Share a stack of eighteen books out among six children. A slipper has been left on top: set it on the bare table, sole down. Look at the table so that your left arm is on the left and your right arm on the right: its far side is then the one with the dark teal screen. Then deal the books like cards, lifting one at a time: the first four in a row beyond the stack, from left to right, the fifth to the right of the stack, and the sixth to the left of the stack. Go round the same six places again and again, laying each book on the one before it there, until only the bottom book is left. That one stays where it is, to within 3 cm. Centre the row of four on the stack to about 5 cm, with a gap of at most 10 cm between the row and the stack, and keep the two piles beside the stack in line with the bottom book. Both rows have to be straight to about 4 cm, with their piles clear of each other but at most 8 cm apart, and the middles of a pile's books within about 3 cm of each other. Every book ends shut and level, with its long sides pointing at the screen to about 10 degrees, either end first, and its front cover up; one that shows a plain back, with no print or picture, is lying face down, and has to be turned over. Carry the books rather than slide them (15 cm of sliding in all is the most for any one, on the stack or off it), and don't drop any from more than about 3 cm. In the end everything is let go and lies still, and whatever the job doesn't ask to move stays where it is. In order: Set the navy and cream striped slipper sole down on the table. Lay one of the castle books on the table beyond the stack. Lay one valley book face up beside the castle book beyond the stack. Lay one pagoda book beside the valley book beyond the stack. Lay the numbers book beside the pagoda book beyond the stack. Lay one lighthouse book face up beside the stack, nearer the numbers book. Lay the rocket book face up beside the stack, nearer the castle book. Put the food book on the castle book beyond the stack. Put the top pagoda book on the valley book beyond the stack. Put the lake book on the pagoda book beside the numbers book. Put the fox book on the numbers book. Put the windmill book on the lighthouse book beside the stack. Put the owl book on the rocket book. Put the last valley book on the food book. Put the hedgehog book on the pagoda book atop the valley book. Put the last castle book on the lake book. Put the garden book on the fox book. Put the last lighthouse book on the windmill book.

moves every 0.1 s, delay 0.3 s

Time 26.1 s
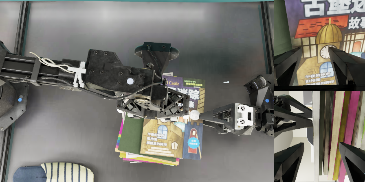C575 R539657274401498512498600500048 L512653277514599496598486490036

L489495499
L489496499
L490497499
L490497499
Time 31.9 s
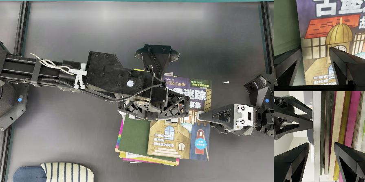C575 R539656274401497512497600500024 L514654277517599496598483490036

R500498500501500499492 L487474505
R500497500501500499492 L484466506
R500491501 L478462511
R500484500 L472465517
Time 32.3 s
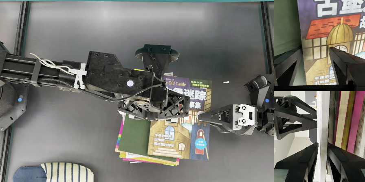C575 R539655274401497512497600500008 L513654277515599496598484490036

R499484500 L476475516
R495483502498501501492 L472484518
R491481505498501500492 L466490520
R491482506 L470492517
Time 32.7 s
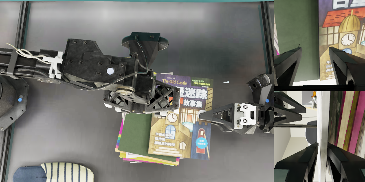C575 R540653275401499512499600501009 L506644279517599496598483490036

R488483509498502500492 L469494517
R485484511498502499492 L464497518
R486485511 L468497516
R486484513499502500492 L467500515
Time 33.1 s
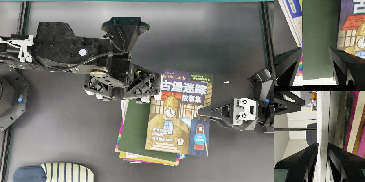C575 R538650277401501514501600500009 L497640285516599496598483490036

R485482514500502499492 L463502515
R486482512 L467503513
R486481515501502500492 L466505512
R486479517501502500492 L462508513
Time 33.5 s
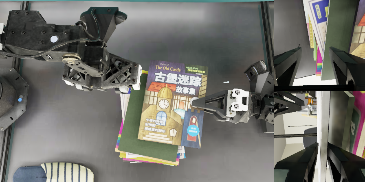C575 R534648282402506517506600498009 L486640290517598496598483490036

R487479516 L466507511
R487477520502502500492 L480505507
R486475524503502499492 L491504503
R486472529504502498492 L496505501
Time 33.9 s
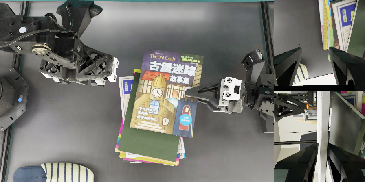C575 R530644288402509520509600499009 L474640294517598496598482490036

R485471532504503498492 L496504501
R485471534504503497492 L496504501
R485472535504503497492 L497503501
R490476524503502499492 L498503501
